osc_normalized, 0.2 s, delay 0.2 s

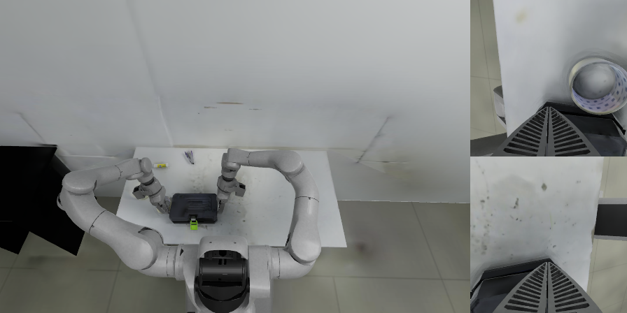R 356 49 70, -33 18 -93, -94 -1 33, 0. L 349 321 74, -23 -20 -95, 97 3 -24, 0. Camera -181 -31 1353, 57 0 -82, 1 -100 1

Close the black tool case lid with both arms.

[0.000, 0.000, 0.000, 0.000, 0.000, 0.000, 1.00, -0.001, -0.003, 0.003, 0.000, 0.000, 0.000, 1.00]
